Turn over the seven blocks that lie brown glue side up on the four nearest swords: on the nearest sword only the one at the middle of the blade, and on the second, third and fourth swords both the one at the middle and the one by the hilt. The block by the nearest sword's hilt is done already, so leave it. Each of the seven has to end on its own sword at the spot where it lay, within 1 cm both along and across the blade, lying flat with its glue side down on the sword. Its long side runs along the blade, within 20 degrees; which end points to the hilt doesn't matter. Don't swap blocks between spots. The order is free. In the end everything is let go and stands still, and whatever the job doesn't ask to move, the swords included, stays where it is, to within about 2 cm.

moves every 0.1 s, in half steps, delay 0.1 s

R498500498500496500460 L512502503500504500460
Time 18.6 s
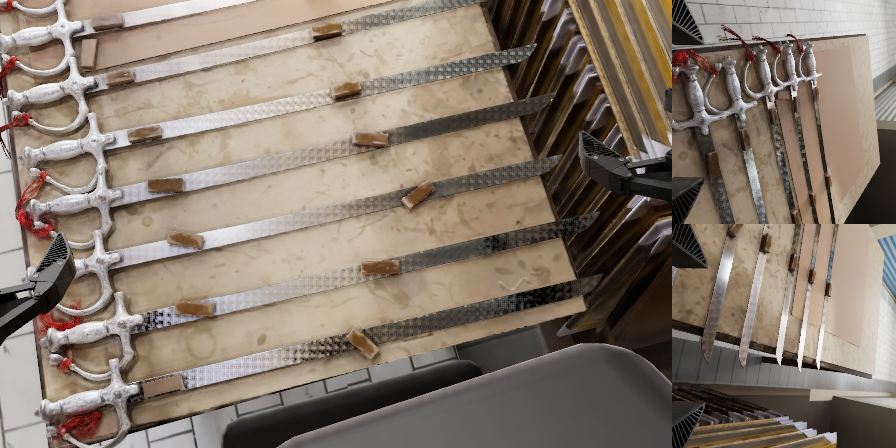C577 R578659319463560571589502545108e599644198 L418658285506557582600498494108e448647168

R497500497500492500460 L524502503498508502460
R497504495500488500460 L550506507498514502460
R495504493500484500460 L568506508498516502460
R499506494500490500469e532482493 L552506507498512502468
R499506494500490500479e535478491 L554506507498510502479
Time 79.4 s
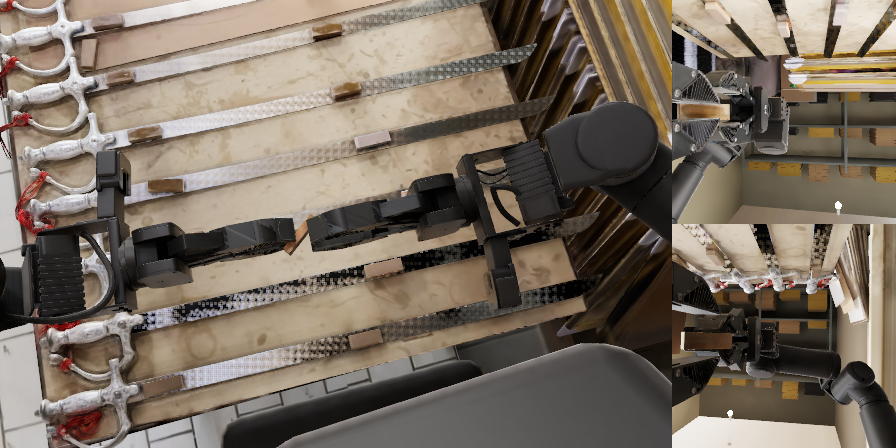C577 R493661282403500477500400500040e610634253 L490661283598500520500400500015e412634204

R500500500500500500469
R500500500500500500477
R500500500500500500492
R500500500500500500494
R500500500500500500494
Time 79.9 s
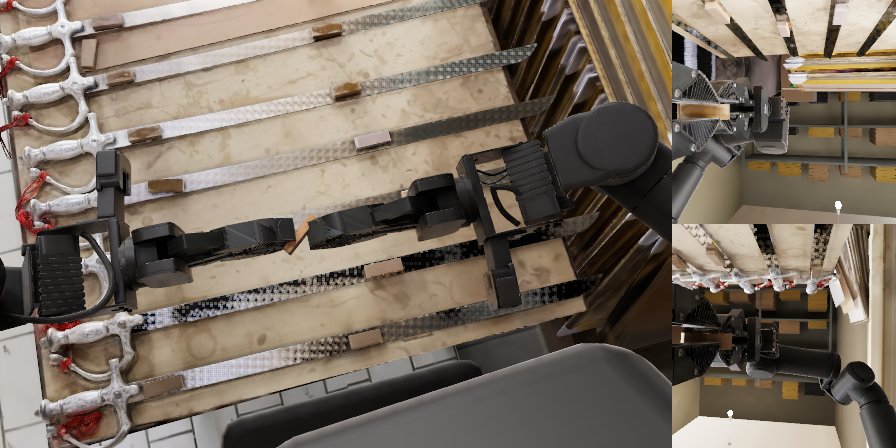C577 R493661282403500477500400500015e610634253 L490661283598500520500400500014e412634204

R500500500500500500494
L498500500500500500526
L498500500500500500526
R504504499498500500490 L488502499502500502521
R508506500495502497490 L480502500503502503508e478478506
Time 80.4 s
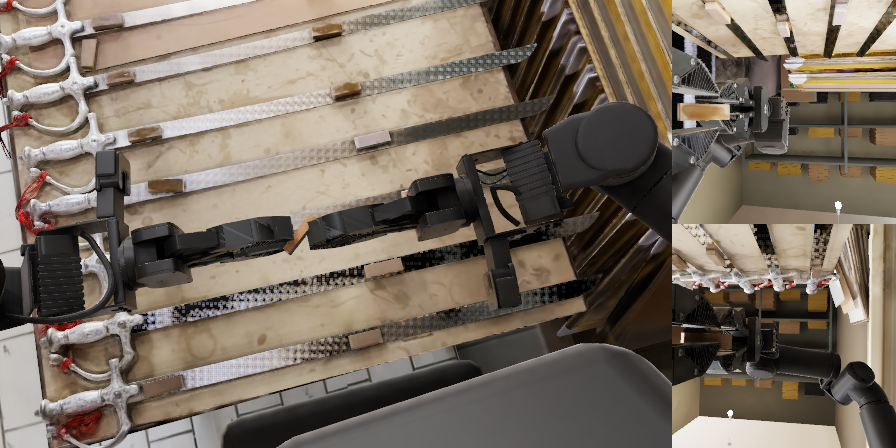C577 R493661282403500477500400500015e610634253 L489661283598500520500400499034e411633204

R493516492486506491490 L464504505513506507500e471470518
R477522485481508486490 L453510508520512512500
R464524476475508484490 L443510518527514516500
R458524475473510484490 L438510523531514517500
R456526474471512482490 L439512526531514517500
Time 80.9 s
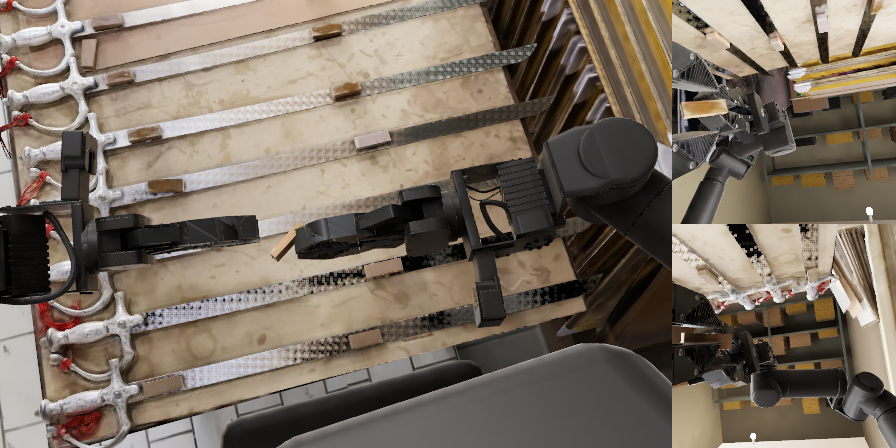C577 R488666280402508484489402516015e610636249 L478663285599506512508402482039e406627209

R455524472469512481490 L441518526529514518500
R455524470471510482490 L441518528529514518500
R455522470471510482490 L440520530529514518500
R454522474471512483490 L442522531529516517500
R455522472471512483490 L444522531529516517500
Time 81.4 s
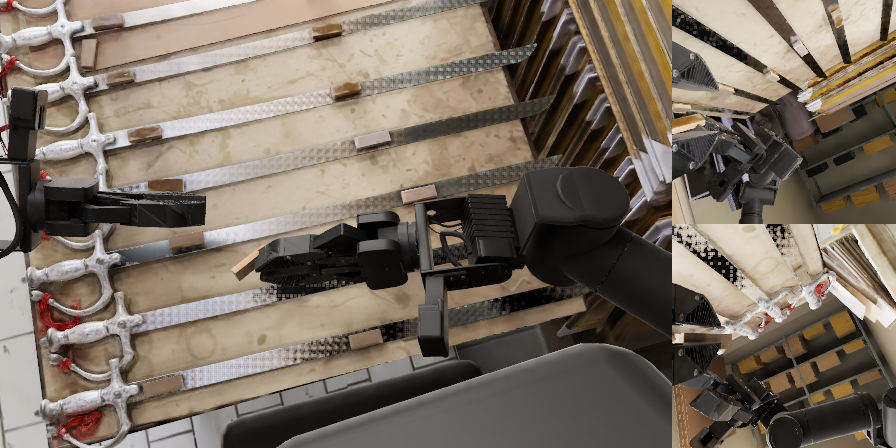C577 R477673276403523491475413543015e608640241 L463668292598521502519413454039e403621217

R455524472469510481490 L448524532529514517500
R454522474469510481490 L446526533531514517500
R456524476471512483490 L453528529529514517500
R458526475471512483490 L459528528529514517500
R462524476471510483490 L466526523529514517500
